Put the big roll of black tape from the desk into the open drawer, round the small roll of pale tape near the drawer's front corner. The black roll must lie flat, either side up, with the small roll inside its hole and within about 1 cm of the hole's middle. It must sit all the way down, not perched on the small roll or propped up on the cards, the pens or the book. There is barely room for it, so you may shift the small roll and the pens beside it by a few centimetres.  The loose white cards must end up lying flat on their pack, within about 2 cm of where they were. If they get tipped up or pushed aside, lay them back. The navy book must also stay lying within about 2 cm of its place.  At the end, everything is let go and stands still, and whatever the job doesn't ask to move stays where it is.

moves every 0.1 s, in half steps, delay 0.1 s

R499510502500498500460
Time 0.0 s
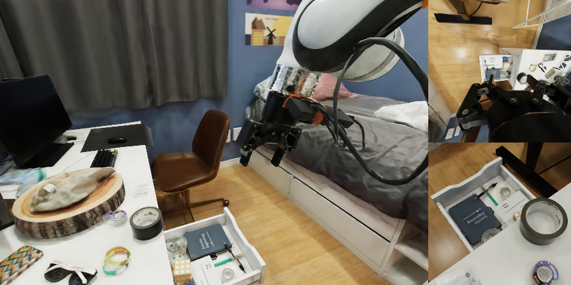C523 R524563355472596500412474461088e620463273

R498520506501496498460
R495548511501490496460
R491572518503484497467
R484612529504476493477
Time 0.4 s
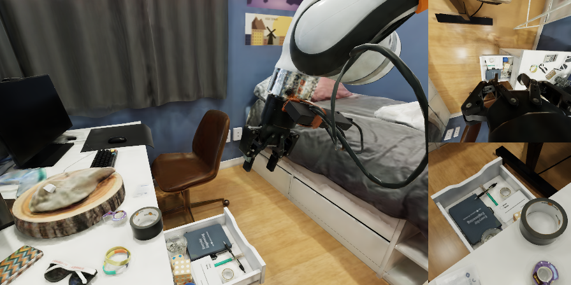C523 R524569356474596499413476457052e616461279

R480640534505468491486
R474668541505462489500
R471684544505460489500
R468694547504458487500
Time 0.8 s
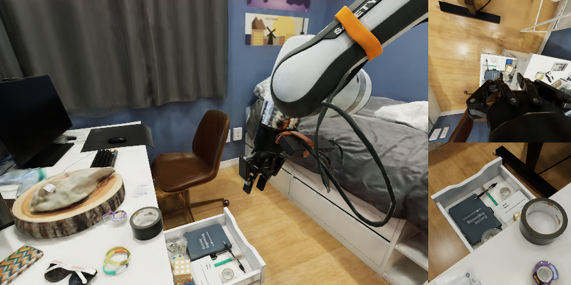C523 R522587360478598499419481444043e604459293

R465696552504458487500
R461696558504456487500
R460698561503456488500
R460702561505456489500
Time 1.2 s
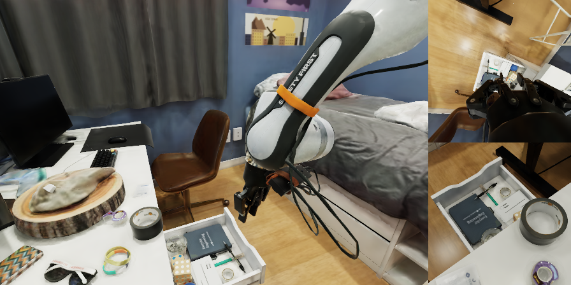C523 R520614365485599497431488428043e584464316

R459702563505456489500
R461704564508456488500
R461702564508456488500
R462698562508456488500
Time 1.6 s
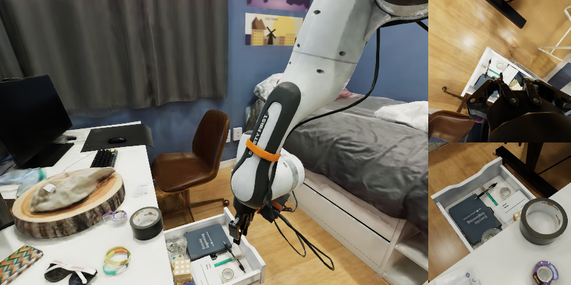C523 R517642372493600496447493416043e565481336

R462694560509458490500
R465670557508462492500
R468648553508466492500
R473608544508474494500
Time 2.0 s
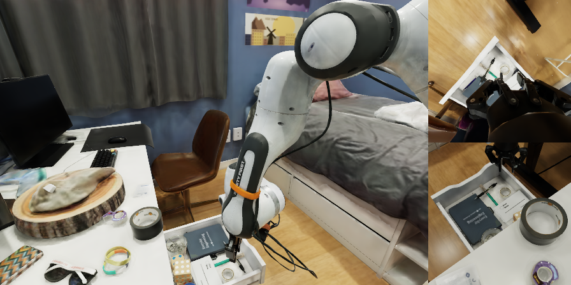C523 R514667377499600497462496407043e552501346

R475574539507480498500
R479540530506486500500
R485518523506490500500
R490504520504494499500
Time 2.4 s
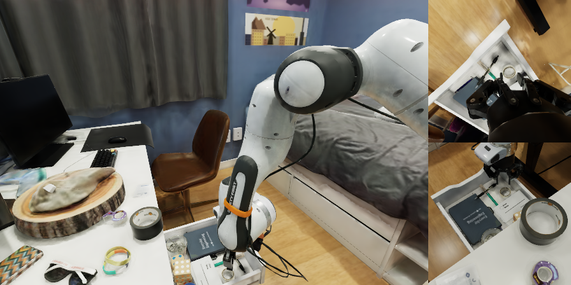C523 R511677380500600498468498405043e548511348

R494498515504494499500
R497498512504494499500
R499498510504494499500
R500500508
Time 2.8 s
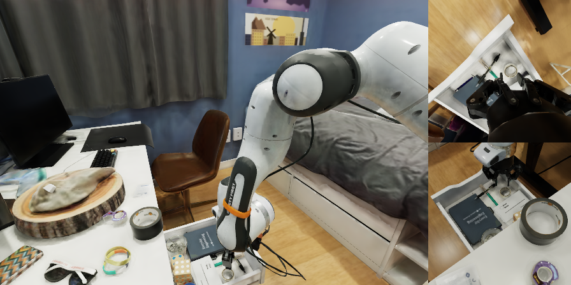C523 R511677381500600499470499405043e547512348

R498500506
R497500503
hold
hold
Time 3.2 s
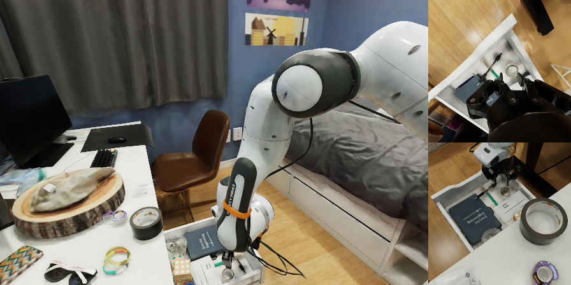C523 R511677382501600500471500404043e547512348

hold
hold
R499510504
R498518508
R496534513
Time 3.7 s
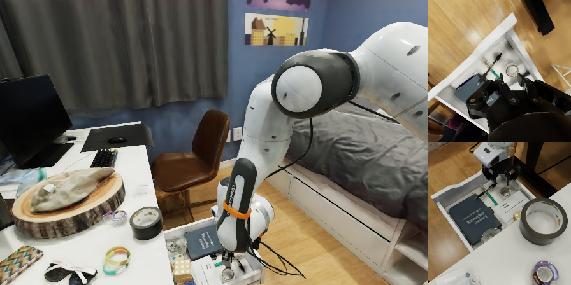C523 R510677382501600500471501404043e546514348

R495548519
R493554517
R494556515
R495554511
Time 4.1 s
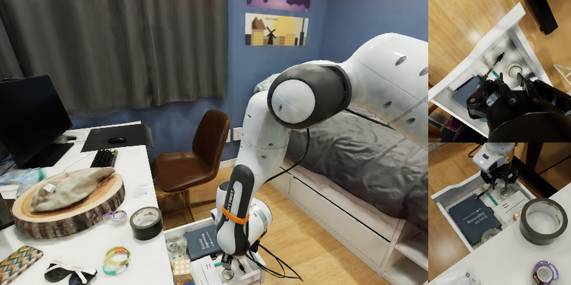C523 R510684384501600501471501404043e545519349

R496552507
R498548508
R500546508
R506532516
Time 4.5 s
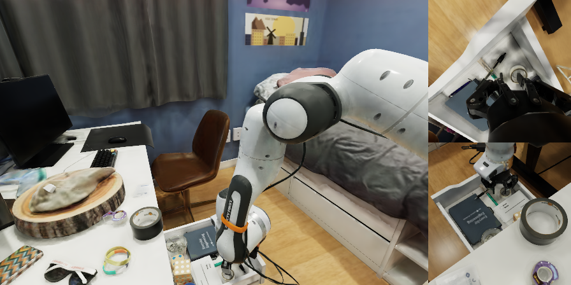C523 R510691384501600501471501404043e544525350

R512520522
R519510528
R524502532
R523498529
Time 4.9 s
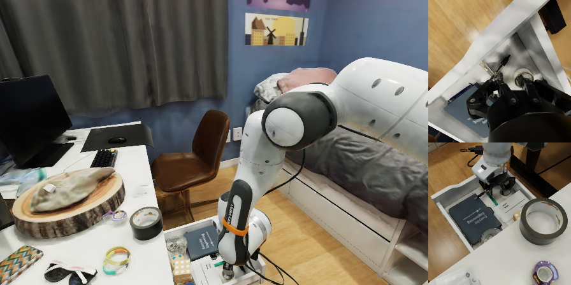C523 R513693388502600501471502404043e546528352

R522498525
R515498514
R507498506
hold
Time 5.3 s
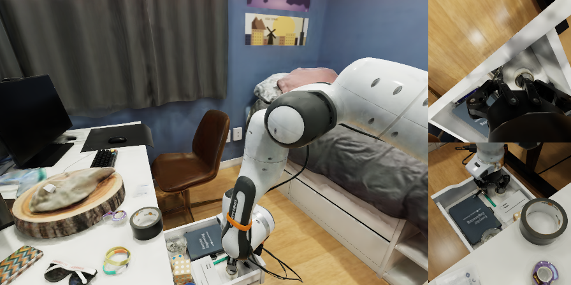C523 R516693391502600501471502404043e547529354

R497498497
R497498497
R497498497
hold
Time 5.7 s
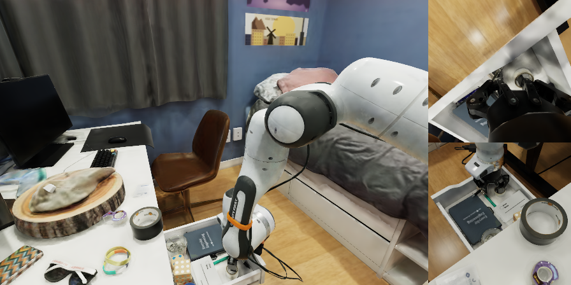C523 R516693391501600501471501404043e548529354

hold
hold
hold
hold
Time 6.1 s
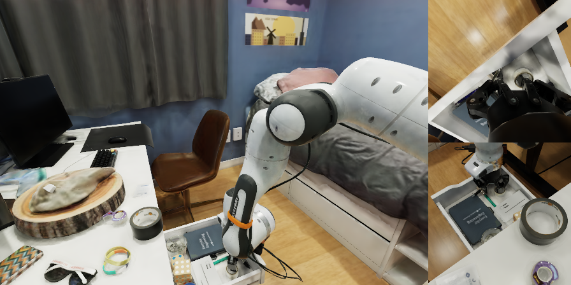C523 R516693391500600500471500404043e549528355

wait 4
R503488497
R505480491
R505454489
R508430486
R504390485498502499500
R502358484
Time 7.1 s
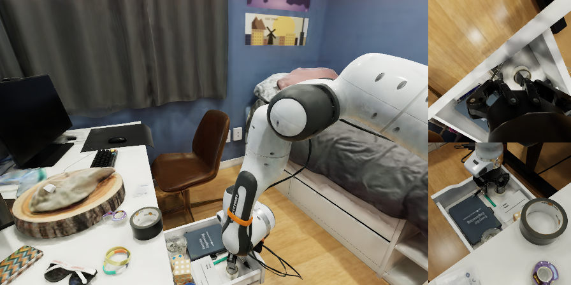C523 R515688391499600501471501404043e550522354

R485326481497506497500
R472306475495508495500
R445302472495510495500
R424306468495512495500
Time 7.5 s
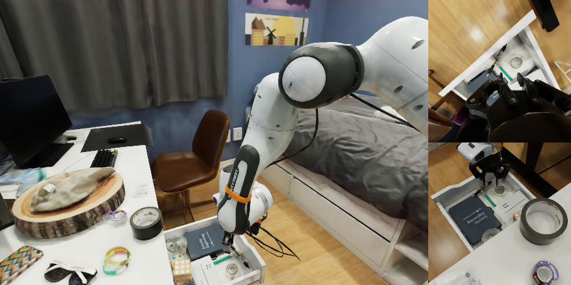C523 R508664393498600501470501404043e552505349

R408318466495512495500
R403330469498514493500
R397340473498514493500
R393346482498514493500
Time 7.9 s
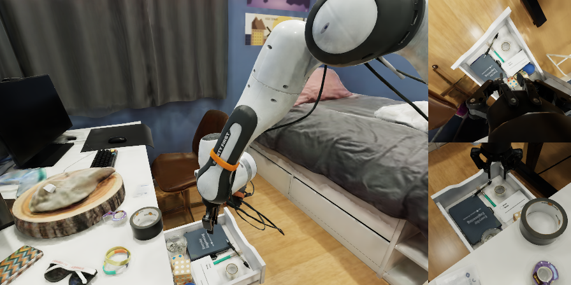C523 R491638389498600501468500405043e555490338

R385354487497514495500
R378360491497514495500
R367386492499514496500
R355410491499512496500
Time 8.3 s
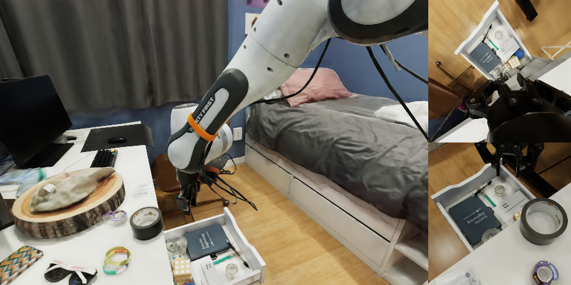C523 R473616388498600500464499407043e554485332

R360450490500512494500
R365482491500510494500
R395510498500508494500
R419524500500508494500
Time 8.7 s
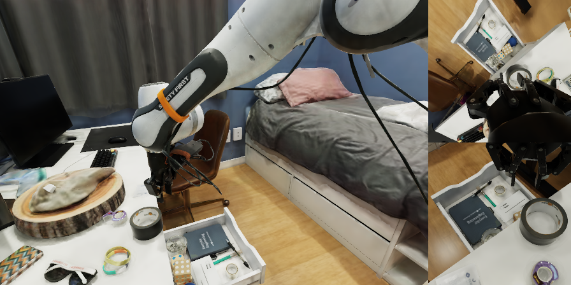C523 R454606386497600500461499408043e550489330

R451526503500506494500
R472518503500506494500
R484510500500504494500
R491506495500504494500
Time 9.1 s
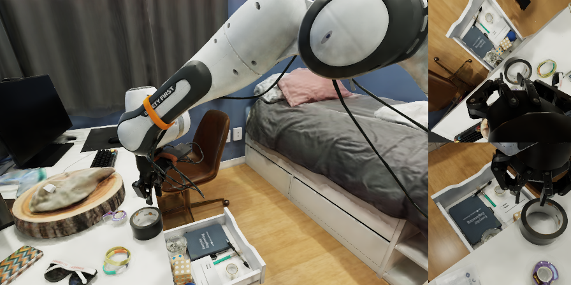C523 R448609387498600500460499408043e545495331

R493504494500504494500
R496504493500504494500
R495506495501504496500
R495506496
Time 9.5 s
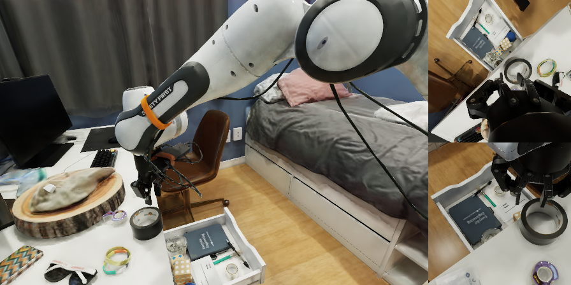C523 R448609386499600499459499409043e545496331

R499504498
hold
hold
R501498502
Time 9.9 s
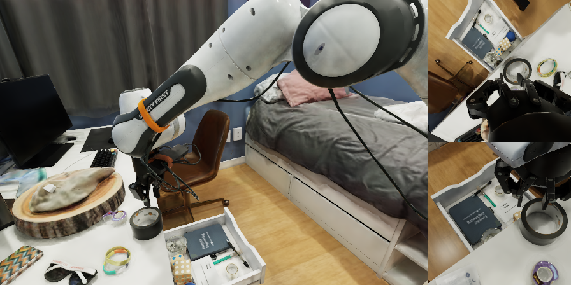C523 R448609386500600500458500409043e544497331

R502498501
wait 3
R499506502
R498516506
R496536513
R494554521
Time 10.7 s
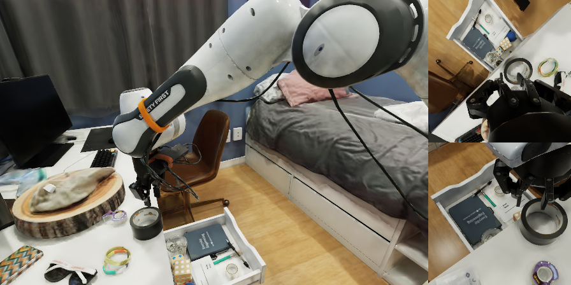C523 R448611387501600500458500409043e543499331

R494566521
R493572517
R490564514
R489552511
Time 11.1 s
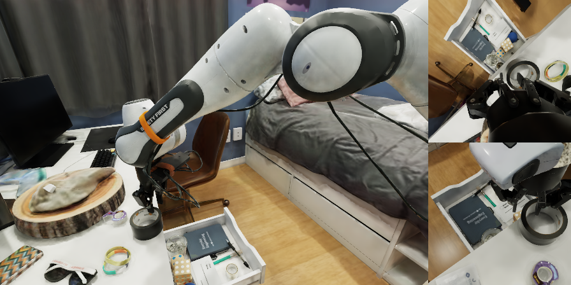C523 R449620387503600499458501409043e541502332

R489532509
R487516511
R489506509501498504460
R489502509501498504460
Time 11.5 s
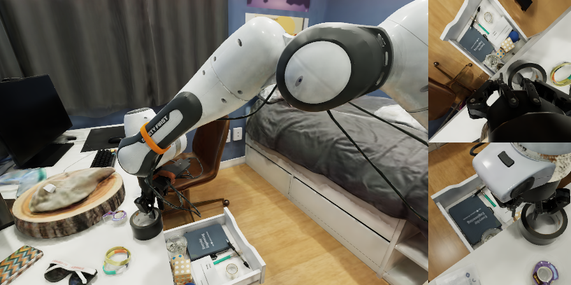C523 R449623388503600500458501409040e540505333

R489502509501498504460
R492504508501498504470
R494506507501498504479
R495506505499498504487
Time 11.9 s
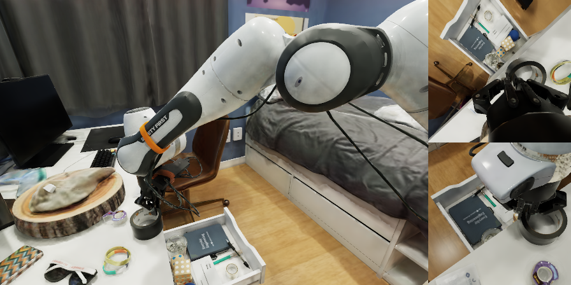C523 R448623388501600500458501409013e540505333

R499508504499498502487
R499508502499498502488
R500498500
R502486499
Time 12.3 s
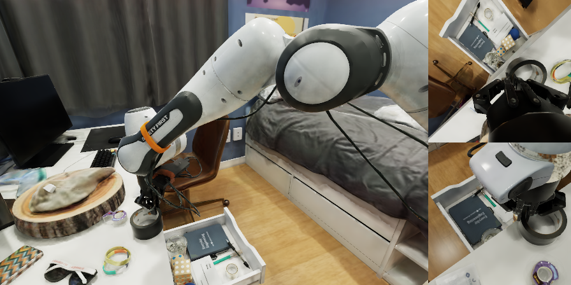C523 R447623389500600500459500409013e541505334

R511460497
R518434497
R540422497500498500490
R562414493498494499490
